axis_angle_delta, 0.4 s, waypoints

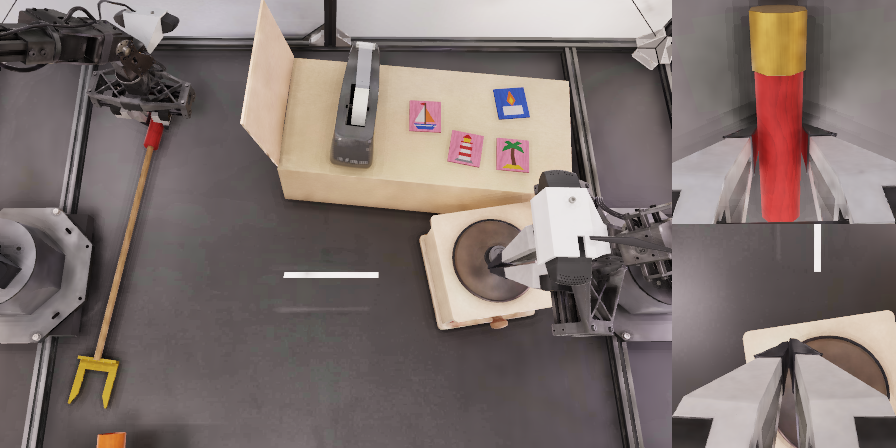R -39 -190 251, 0 57 -82, 100 1 1, 0. L 265 293 17, -2 2 -100, -13 -99 -2, 22. Camera -161 4 795, 30 -1 -95, 0 -100 1

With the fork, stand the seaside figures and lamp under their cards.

right position: 0.0 0.0 0.0; rotation: -0.84 -0.41 0.36 0.1
left position: 0.5 0.0 0.1; rotation: -0.66 -0.63 0.41 0.9; gripper: 0.0
